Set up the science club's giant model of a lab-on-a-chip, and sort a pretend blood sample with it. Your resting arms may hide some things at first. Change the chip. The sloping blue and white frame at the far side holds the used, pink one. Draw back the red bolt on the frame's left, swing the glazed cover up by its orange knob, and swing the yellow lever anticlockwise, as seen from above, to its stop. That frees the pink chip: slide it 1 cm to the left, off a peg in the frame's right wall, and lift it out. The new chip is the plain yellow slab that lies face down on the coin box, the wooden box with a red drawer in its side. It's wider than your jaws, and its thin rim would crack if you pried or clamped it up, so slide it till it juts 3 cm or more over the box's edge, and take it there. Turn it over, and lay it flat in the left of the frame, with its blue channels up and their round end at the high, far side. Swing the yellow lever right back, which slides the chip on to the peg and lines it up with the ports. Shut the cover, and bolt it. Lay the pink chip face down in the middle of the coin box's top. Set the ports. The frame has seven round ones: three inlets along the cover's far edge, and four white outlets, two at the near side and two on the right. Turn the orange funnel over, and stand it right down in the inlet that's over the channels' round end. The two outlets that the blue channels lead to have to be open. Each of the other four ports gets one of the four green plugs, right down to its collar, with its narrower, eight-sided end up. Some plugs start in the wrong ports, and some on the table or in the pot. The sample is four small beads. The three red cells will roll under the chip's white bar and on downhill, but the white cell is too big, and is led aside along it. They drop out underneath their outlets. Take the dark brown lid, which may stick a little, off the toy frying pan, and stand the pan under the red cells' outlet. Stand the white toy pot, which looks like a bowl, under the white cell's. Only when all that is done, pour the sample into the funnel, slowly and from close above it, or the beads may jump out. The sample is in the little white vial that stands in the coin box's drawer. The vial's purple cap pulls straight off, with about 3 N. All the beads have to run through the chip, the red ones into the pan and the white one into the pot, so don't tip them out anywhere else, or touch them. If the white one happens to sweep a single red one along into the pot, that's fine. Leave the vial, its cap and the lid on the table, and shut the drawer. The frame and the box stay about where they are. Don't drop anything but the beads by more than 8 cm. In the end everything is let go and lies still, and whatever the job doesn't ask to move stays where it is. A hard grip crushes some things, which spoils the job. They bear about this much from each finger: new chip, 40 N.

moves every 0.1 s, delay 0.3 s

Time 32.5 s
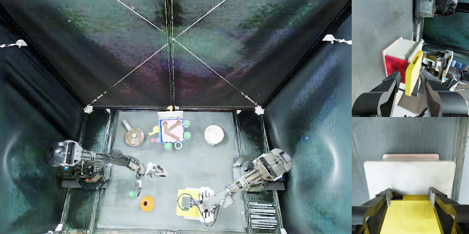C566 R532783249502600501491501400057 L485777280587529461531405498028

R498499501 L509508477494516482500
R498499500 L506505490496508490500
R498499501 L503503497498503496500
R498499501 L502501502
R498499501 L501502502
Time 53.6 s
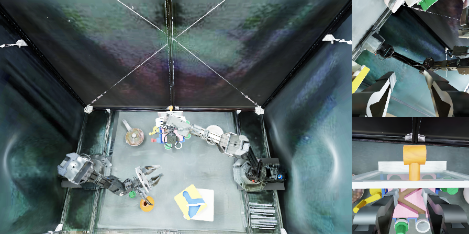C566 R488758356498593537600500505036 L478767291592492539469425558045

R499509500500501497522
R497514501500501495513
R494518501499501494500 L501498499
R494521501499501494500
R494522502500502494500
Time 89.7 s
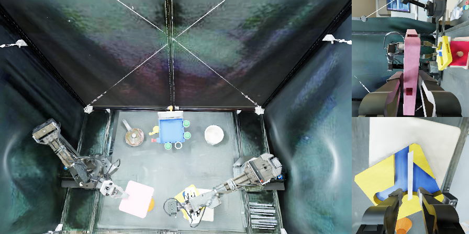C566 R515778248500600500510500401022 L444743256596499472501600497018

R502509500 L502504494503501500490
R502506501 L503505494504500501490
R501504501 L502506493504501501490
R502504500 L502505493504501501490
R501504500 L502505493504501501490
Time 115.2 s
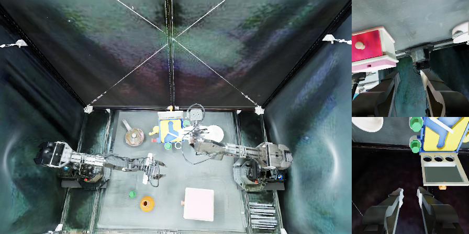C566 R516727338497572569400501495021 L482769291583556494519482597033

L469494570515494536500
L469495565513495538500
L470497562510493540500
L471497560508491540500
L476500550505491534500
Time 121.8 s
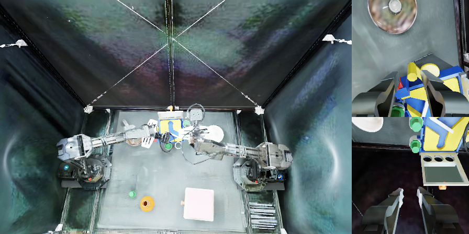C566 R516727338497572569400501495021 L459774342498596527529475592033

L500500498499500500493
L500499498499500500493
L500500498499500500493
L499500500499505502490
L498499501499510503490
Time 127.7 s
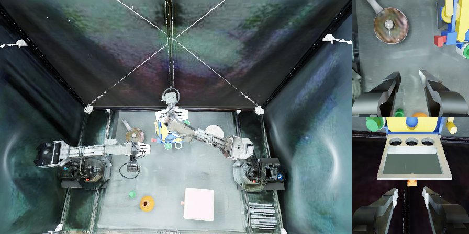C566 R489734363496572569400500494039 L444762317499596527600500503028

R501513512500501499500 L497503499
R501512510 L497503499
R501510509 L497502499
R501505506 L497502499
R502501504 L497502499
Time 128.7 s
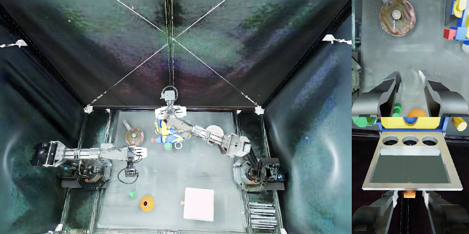C566 R488740369496572570400501493039 L441763314499596527600499507028

R501498501 L499502499
R502499501 L499502499
R502497502 L499502499
R502497501 L499502499
R502498501 L499502499
R502497501 L499502499
R502497502
R502497501 L499502499
R502497501
R502497501
R502497501
R502497501
R502497501
R501498501
R501496501
R501496500
R501496500
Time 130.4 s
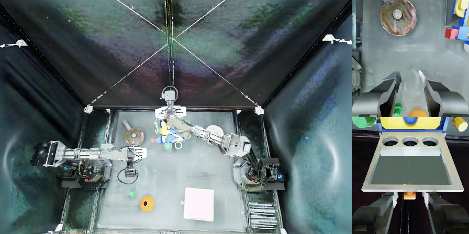C566 R488741370496572569400501494039 L441763314498596527600500507028

R501496499
R500496499500499501460
R501497500500500500460
R501496499500500500474
R501496499500500500483
R500496499500499501483
R500496499500499500483
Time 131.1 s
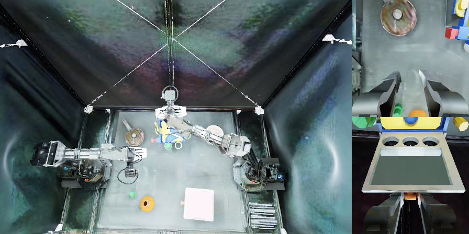C566 R489741370496572569400501494017 L441763314498596527600500507028

R501497493
R501497488498500500490
R502499478496500500490
R503501468494500500490
R503504462492499499490
R504507460491499499490
R504511460491499499490
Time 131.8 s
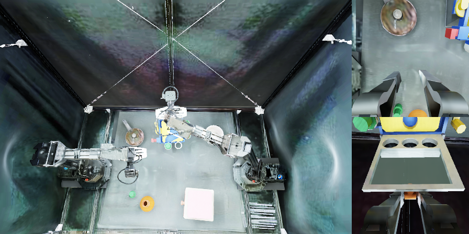C566 R489741366496574567400499495017 L441763314498596527600500507028

R503514460491500499490
R503518462491500498490
R504521463491500498490
R503524465491500498490
R503526467490499499490
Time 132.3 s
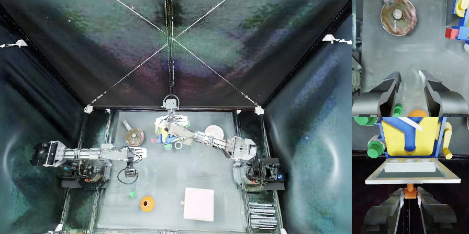C566 R490745353496580559400499494018 L441763314498596527600500507028

R502527470490499499490
R502530473491500499490
R502532477491500499490
R502534478491500499490
R501534482491500499490
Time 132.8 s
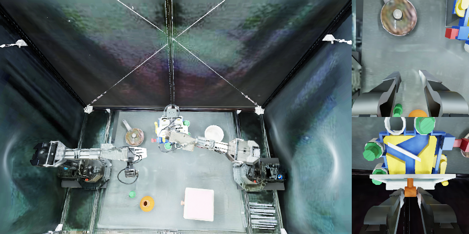C566 R490756341497587549400499494018 L441763314498596527600500507029

R501533484492500499490
R501529487493500498490
R501525489494500498490
R501519491495500498490
R501514492496500498490
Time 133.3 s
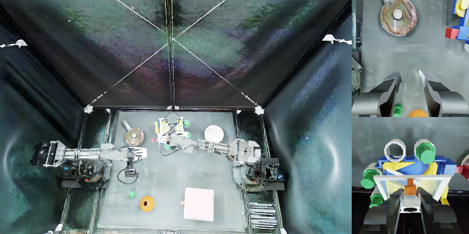C566 R491767336496591541400499494018 L441763314498596527600500507029

R501511492497501498490
R501509493498500498490
R501509493498500498490
R501509493498500498490
R501508493498500498490
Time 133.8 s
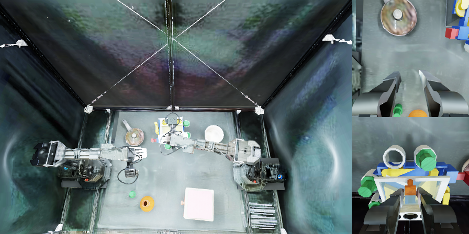C566 R491770335496592538400498494018 L441763314498596527600500507029

R502508493498500498490
R501508493498500498490
R501507493498500498490
R502508493498500498490
R501507493498500498490
R501510493497500498490
R501513493497500498490
R502515493496500497490
R501516493496500497490
R501517493496500497490
R501517493496500498490
R501517493497500498490
R501518493497500498490
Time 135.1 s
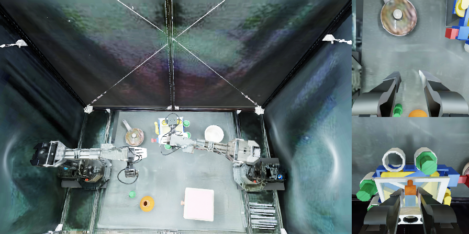C566 R491772335496593537400498494018 L441763314498596527600500507029

R501517494497500498490
R501517494497500498490
R501517494497500498490
R501517494497500498490
R501514494497500498490
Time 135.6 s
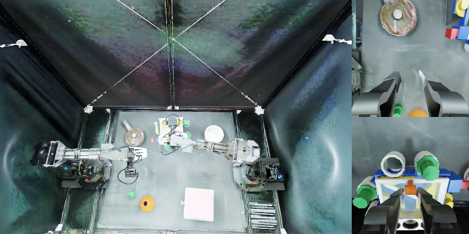C566 R491776335496593535400498493018 L441763314498596527600500507029

R500500500500500500490
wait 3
R501501499500500500520
R500501499500500500520
R500501499500500500517
hold
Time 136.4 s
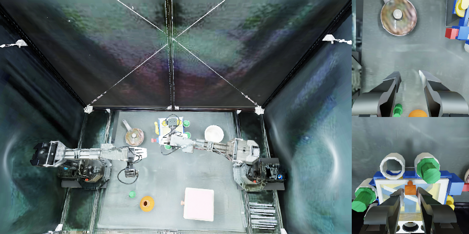C566 R491777335496594535400498493020 L441763314498596527600500507029

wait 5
R500494498
R501490496
R501480493
R500472490
R505469489499499501500
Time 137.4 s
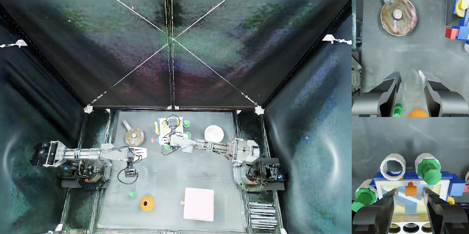C566 R492777335497594535400499494036 L441763314498596527600500507029

R512472489
R526479493497499501500
R538487496496499500500
R549496500495499499500 L512500509
R555500503495500498500 L524500518
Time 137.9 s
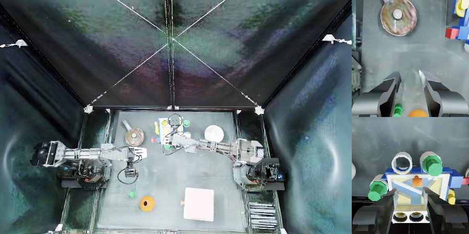C566 R497768332498594533400499495036 L441763314498596527600500507029

R549502503495500499500 L541498530500500498500
R542503501496500499500 L552497539
R524503500 L549501538
R511503499 L541504534
R502503499 L525508522
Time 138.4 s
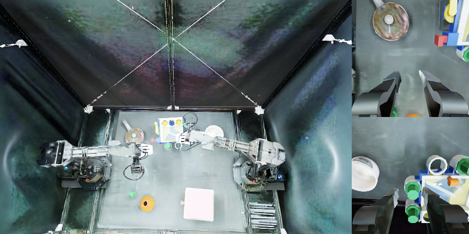C566 R517767332499596527400500495036 L452765322497596527600501506029

R500503500 L513510513
R500502500 L506511508
R500502500 L503513507
R500502500 L501514506
R500502500 L500513506
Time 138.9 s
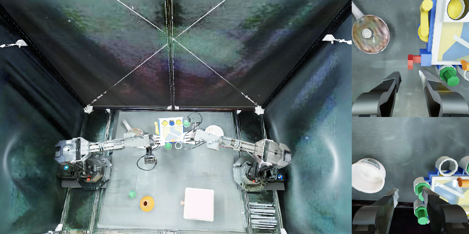C566 R520767332499597526400500495036 L463769331498596527600500507029

L503508505
R500502500 L507505505
R500502500 L510501503
R500502500 L513497504
L514496504
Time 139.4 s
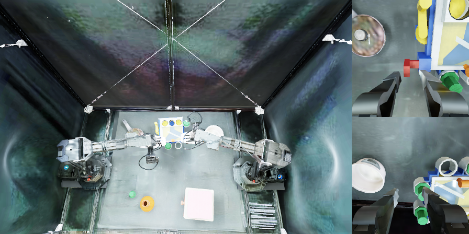C566 R520767331499597526400500494036 L463775332498596526600501506029

L515495503
L513496503500500499500
L512496502
L508495501
L507495501
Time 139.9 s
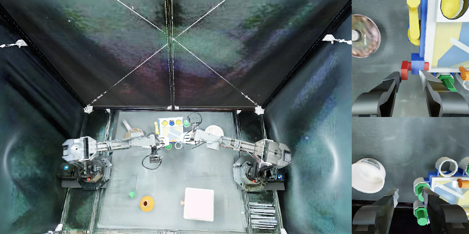C566 R520767331499597526400500494036 L468776333497596526600502507029

L507494501
L506494501500500497500
L507494501500501497500
L507494501501501497500
L506494501501501497500
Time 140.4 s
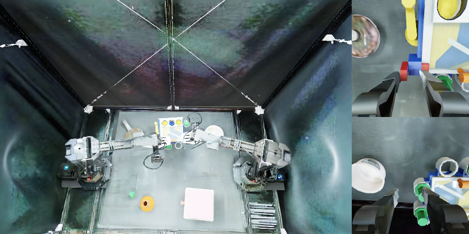C566 R520768332499597526400501494036 L468777333495596526600503507030

L506494501501501497500
L506494501500500497500
L506494501500500497500
L506494501500501497500
L506494501501501497500
L503491499501501497512
L501488498500501496512
L496482493500499497508
L493476489500498497500
R494496505 L489478479499494496500
R489493510 L488481471499490495500
R484493515 L481493460498483495500
